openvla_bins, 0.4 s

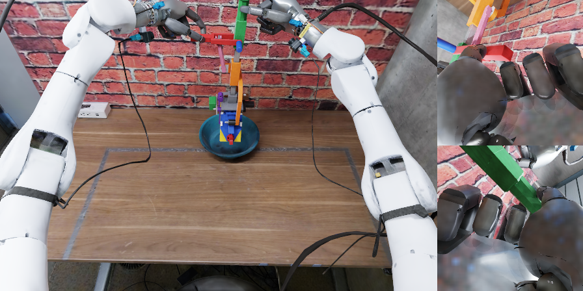R 64 -364 699, -100 -3 -1, -2 77 -63, 23, tips -19 -140 246, -17 -172 247, -3 -137 150, 18 -140 143, 34 -151 127. L -44 -311 769, 70 47 54, -4 -73 68, 18, tips -43 152 235, -42 177 235, -19 146 142, 0 150 131, 19 159 122. Camera 890, 0 -66 -75

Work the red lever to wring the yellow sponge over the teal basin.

128 128 128 128 128 127 0 128 128 128 128 128 128 128 128 128 128 128 128 128 128 128 138 119 118 129 128 129 0 128 128 128 128 128 128 128 128 128 128 128 128 128 128 128
